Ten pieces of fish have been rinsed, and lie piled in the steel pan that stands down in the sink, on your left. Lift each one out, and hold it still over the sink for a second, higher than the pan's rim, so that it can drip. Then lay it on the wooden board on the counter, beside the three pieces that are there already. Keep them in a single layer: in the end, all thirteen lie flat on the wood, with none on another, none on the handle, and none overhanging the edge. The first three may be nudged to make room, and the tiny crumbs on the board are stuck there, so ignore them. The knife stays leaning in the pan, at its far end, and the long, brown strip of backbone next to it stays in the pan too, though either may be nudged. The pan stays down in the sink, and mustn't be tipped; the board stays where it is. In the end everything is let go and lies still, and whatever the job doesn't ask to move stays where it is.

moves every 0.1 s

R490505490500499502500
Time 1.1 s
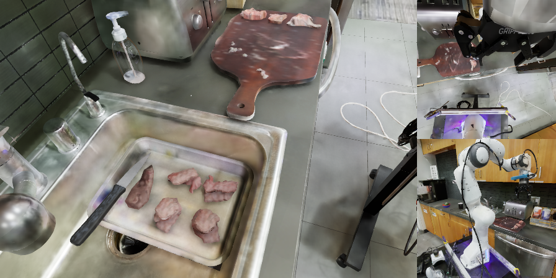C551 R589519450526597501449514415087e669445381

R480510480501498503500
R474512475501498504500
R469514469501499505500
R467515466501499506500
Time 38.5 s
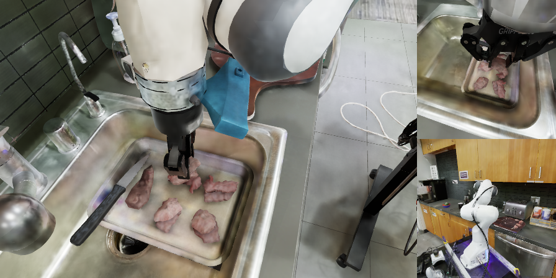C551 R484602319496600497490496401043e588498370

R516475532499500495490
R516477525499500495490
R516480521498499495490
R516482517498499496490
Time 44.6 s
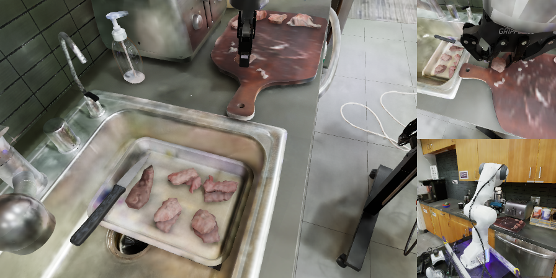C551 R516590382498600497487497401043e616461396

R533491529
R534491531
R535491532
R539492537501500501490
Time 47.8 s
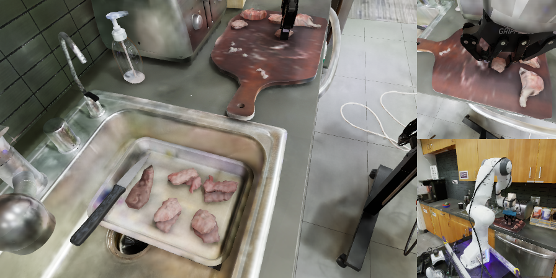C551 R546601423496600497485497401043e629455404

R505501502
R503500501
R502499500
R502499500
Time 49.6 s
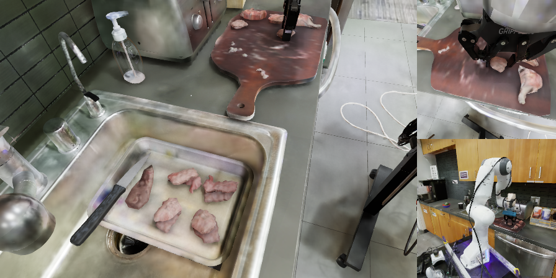C551 R547601423496600498485498401058e630454403

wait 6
R499484500
R499468499
R492456484
R485450469
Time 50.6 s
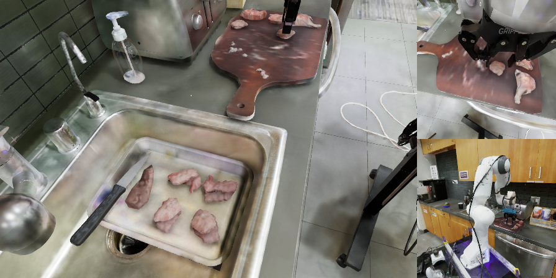C551 R546594422496600500485499401057e633452400

R480463456499500500514
R478479450498501500514
R477493448498501499511
R483501462497501499500
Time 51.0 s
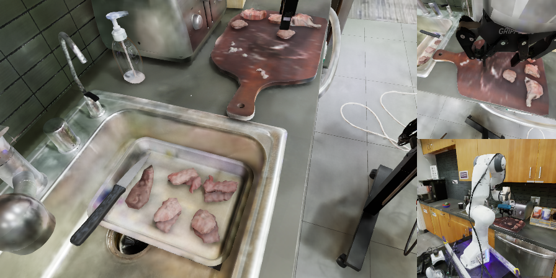C551 R541585409495600501485500401071e636450394

R481504464497501499500
R478506464497501499500
R474508458497501499500
R477508466
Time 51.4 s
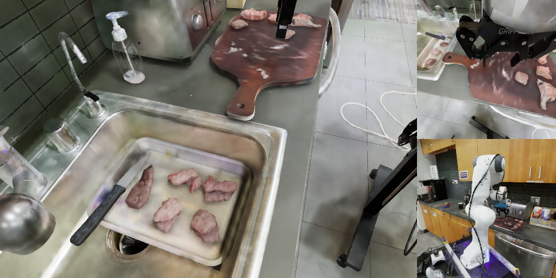C551 R537585399495600500484499401071e635451393

R476509464
R475509463
R473509457
R478509465
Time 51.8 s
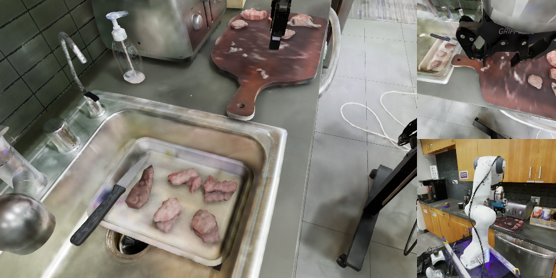C551 R532586389495600499484498401071e631452393

R477509463498500497500
R476509462499500497500
R472509457
R477509465
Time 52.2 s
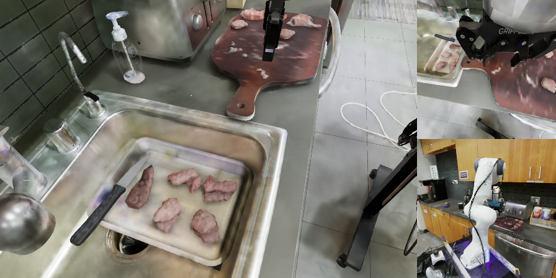C551 R527586378496600500484499401071e626454392

R476510463
R476511462
R473511456
R478511464
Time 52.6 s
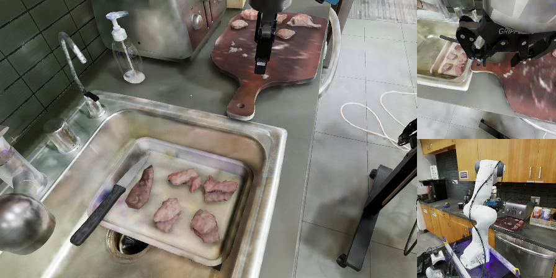C551 R522586368496600499484499401071e621457391

R477512462498500497500
R476512461498500497500
R473512456499500497500
R478512464
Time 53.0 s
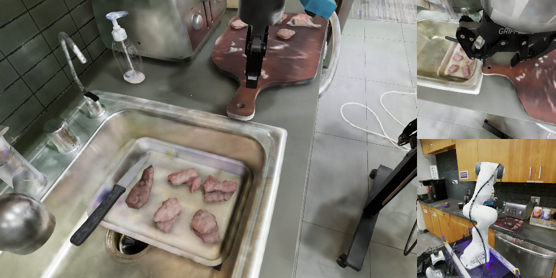C551 R517586358496600499483498401071e616460389

R478513462
R477513460
R474513456
R478513464
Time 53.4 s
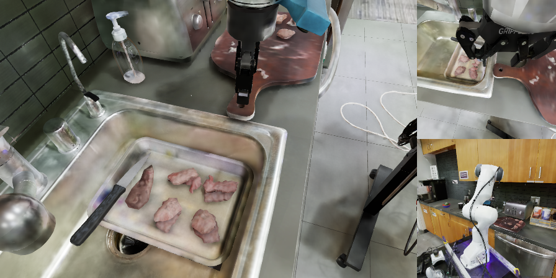C551 R512587348497600498483498401071e611464386

R477514463499500498500
R476515462
R474516457
R479516465
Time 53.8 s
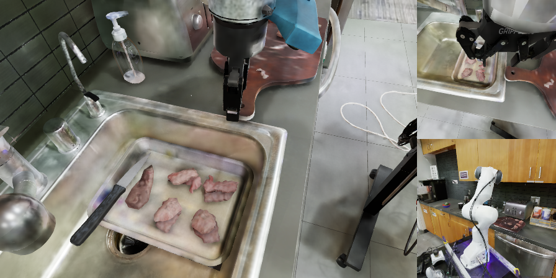C551 R507587337496600497483497402071e606468383

R478517463500500497500
R477518462500500497500
R473519457
R478519465
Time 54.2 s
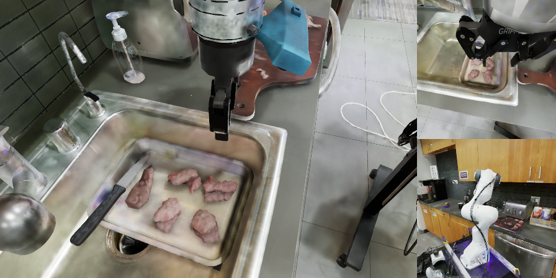C551 R502588327497600496483496402071e601474379

R479525463
R479530462
R477533458
R481530466
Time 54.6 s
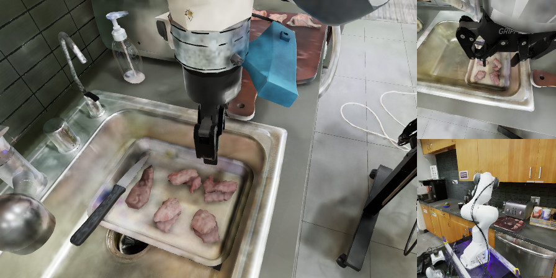C551 R498591318498600496482496402071e596481374

R482536467501500498500
R483539470
R484541470
R487535476
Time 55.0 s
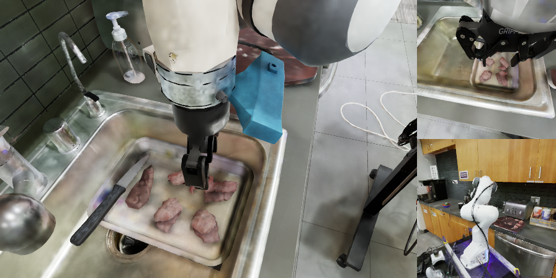C551 R494597310498600496482495402071e592489370

R490535479
R492533483
R493532485
R495530485
